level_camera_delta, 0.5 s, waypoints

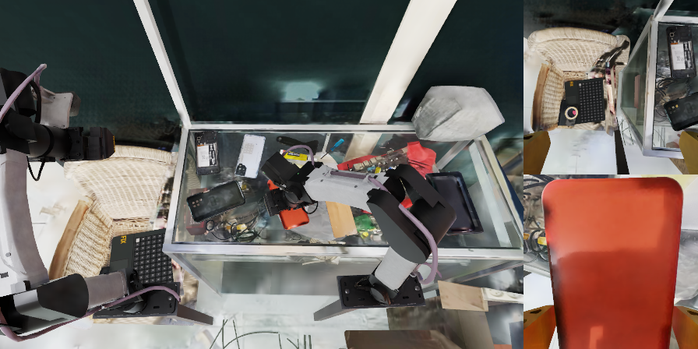R 64 852 348, -7 97 23, 95 0 31, 81. L -383 558 354, -2 88 47, 100 -1 5, 94. Camera 865, -1 89 46, 100 1 0

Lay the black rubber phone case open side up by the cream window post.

R498455495499500499507 L500500500
